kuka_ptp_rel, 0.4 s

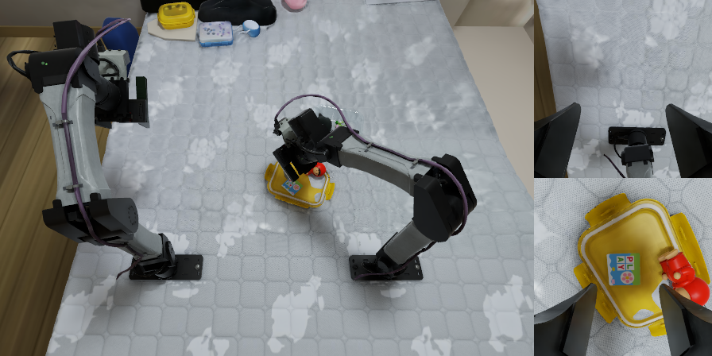R joints 42 93 66 -31 -2 0, 276 -55 102, 36 38 -85, 69 -73 -3, 64. L joints 12 88 112 -88 4 10, 279 362 313, 46 2 -89, 2 -100 -1, 87. Camera -169 36 889, 46 -1 -89, 0 -100 1

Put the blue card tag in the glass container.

R: PTP_REL {A1 1.00, A2 -0.32, A3 -0.60, A4 0.52, A5 0.53, A6 0.04}
R: GRIP(64.1)
